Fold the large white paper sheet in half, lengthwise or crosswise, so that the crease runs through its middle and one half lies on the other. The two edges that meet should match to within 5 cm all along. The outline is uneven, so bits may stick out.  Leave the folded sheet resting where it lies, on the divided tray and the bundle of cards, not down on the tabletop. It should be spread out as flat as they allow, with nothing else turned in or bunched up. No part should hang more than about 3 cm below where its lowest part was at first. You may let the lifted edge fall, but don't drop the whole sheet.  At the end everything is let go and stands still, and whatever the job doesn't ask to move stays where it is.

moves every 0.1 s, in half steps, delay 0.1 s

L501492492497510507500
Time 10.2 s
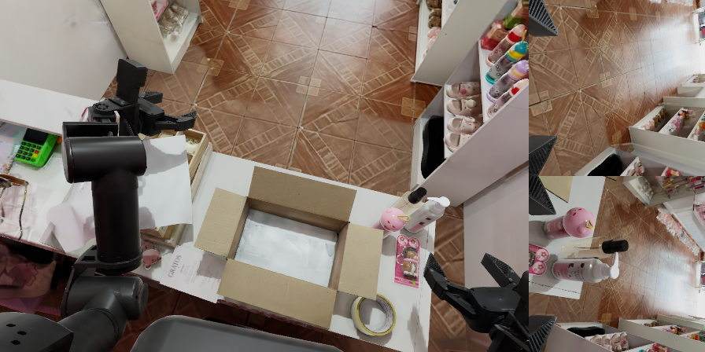C565 R598663286502557582600499499103e556654172 L450665381541558570586501449103e432653263

L504484483492522513500
L496468476487534524500
L495458468484544531500
L489454469485548533494e386420563
L490458471485546533494e402410559
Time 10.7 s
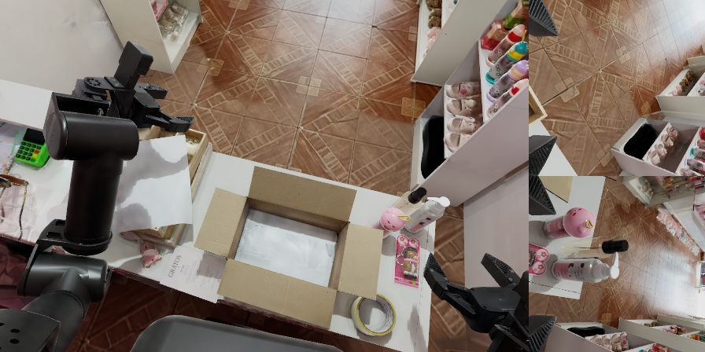C565 R598663286502557582600499499103e556654172 L453659374549572549566505425103e416645271

L488460471485546535493
L491460469485548533495
L492462471485548533495
L494466471485548533500e467402547
L496470470484548531500e476402544
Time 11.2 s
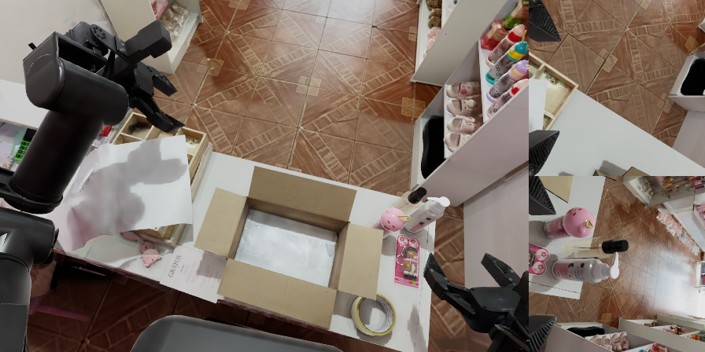C565 R598663286502557582600499499103e556654172 L453652363541590513524503403095e401623284

L486470474487546532500
L494478473486546530495
L494480473486544530500
L492486473487546532494
L492490475487548532500
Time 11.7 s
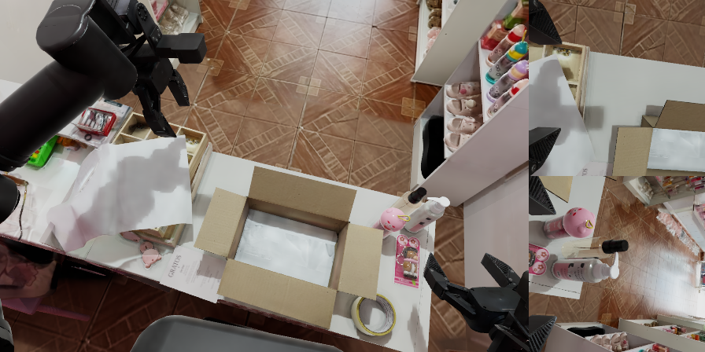C565 R598663286502557582600499499103e556654172 L454649353515598484480487403090e399600294

L496496474484548531500
L500500472484548531500
L500508472485548533495
L500514472485550533495
L500518472484550531494
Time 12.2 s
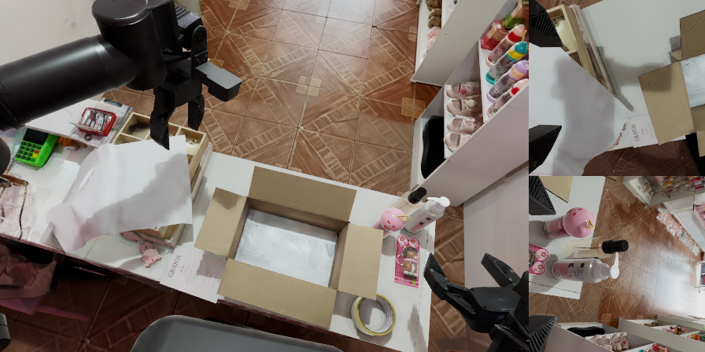C565 R598663286502557582600499499103e556654172 L454653344477593470446462425085e410582300

L502522469484548531500
L501528467484548531500
L503530467482550531500
L502528471486542528500
L503524477489536524500
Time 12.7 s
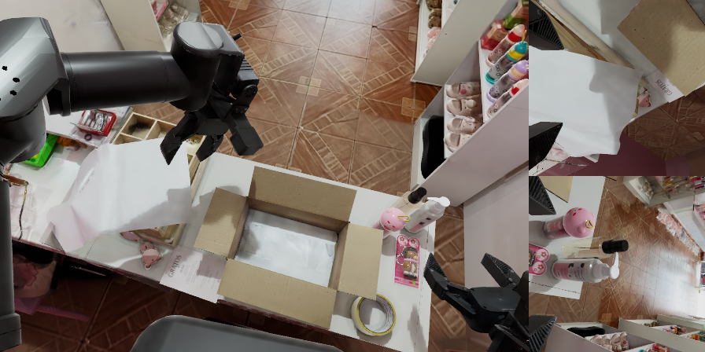C565 R598663286502557582600499499103e556654172 L455660335442577474433437460081e428576304

L502518484490526516495
L502514488494518511495
L501506494497508507500e528488498
L501502496e520486497
L499496504
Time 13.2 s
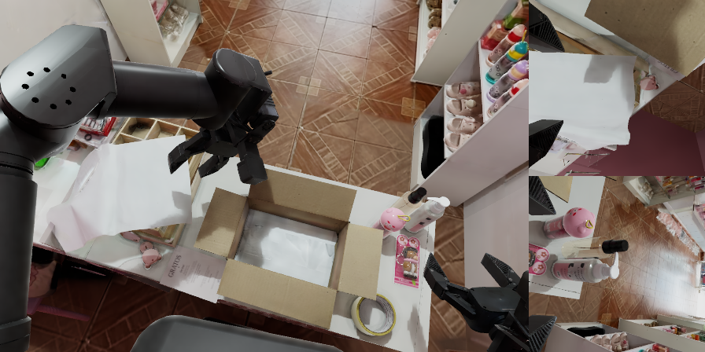C565 R598663286502557582600499499103e556654172 L455664331430569481435428476077e438575305

hold
hold
hold
L494526489
L489554477
L487548478
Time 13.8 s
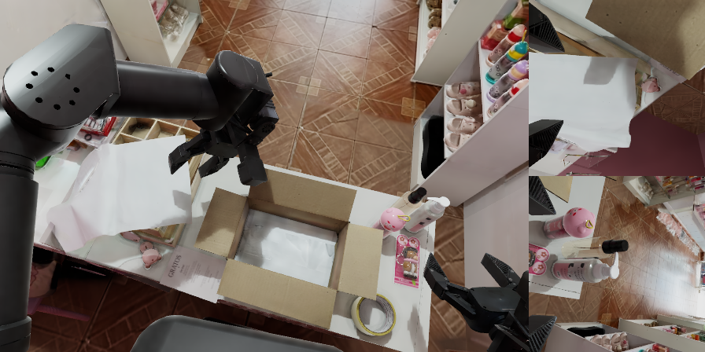C565 R598663286502557582600499499103e556654172 L455667331430569482435428475077e439575305

L484548476498498500500e514504500
L484560474e516506500
L485542482
L482528487
L472526490
